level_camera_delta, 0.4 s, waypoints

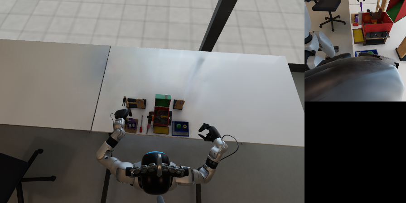R 297 956 203, -86 49 13, 16 2 99, 14, tips -29 72 132, -27 89 124, -56 38 53. L -147 1005 313, 51 86 -3, 9 -2 100, 26, tips 29 65 128, 30 98 124, 58 42 50. Camera 1137, 0 92 40, 100 0 0

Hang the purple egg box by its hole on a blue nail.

R500500500500500500506t500500500i500500500 L504522500500500500507t500500500i500500500
